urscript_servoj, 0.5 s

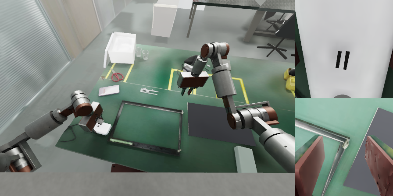R joints 154 -87 -104 -54 20 116 4, 591 -247 159, -1 8 -100, 14 -99 -8, 36. L joints -110 -71 142 -106 -28 102 49, 428 311 23, 0 -1 -100, -97 25 0, 84. Torso joints 27. Base. Camera 64 0 777, 62 0 -79, 0 -100 1
servoj([2.6871, -1.5176, -1.8075, -0.9355, 0.3520, 2.0161, 0.0693]) # right
rq_move(147) # right
servoj([-1.9196, -1.2435, 2.4838, -1.8453, -0.4912, 1.7808, 0.8514]) # left
rq_move(0) # left
set_torso([0.027])
set_base([0.000, 0.000, 0.0000])

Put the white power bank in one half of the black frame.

rq_move(152) # right
servoj([-1.9122, -1.2452, 2.4859, -1.8364, -0.4858, 1.7725, 0.8483]) # left
rq_move(63) # left
set_base([0.000, 0.000, 0.0026])
